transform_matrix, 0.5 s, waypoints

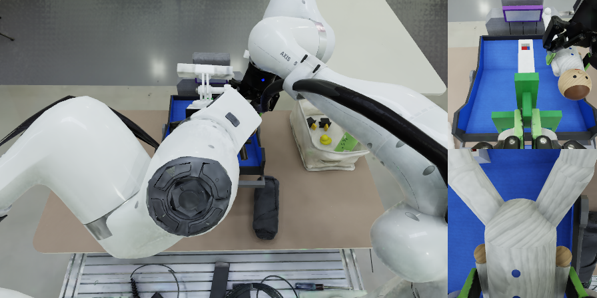R 508 -81 307, -15 25 -96, -8 -97 -24, 79. L 346 16 470, 76 -2 -65, -2 -100 0, 9. Camera 0 2 897, 55 -3 -83, -2 -100 3
right matrix: 0.985 -0.082 -0.149 0.508 -0.044 -0.968 0.246 -0.081 -0.165 -0.236 -0.958 0.307; gripper: 0.079
left matrix: 0.646 -0.022 0.763 0.346 -0.011 -1.000 -0.019 0.016 0.763 0.004 -0.646 0.470; gripper: 0.009

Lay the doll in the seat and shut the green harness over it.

right matrix: 0.972 -0.108 -0.211 0.508 -0.045 -0.959 0.281 -0.007 -0.233 -0.264 -0.936 0.278; gripper: 0.039
left matrix: 0.646 -0.018 0.763 0.348 -0.012 -1.000 -0.014 0.018 0.763 0.000 -0.646 0.468; gripper: 0.000
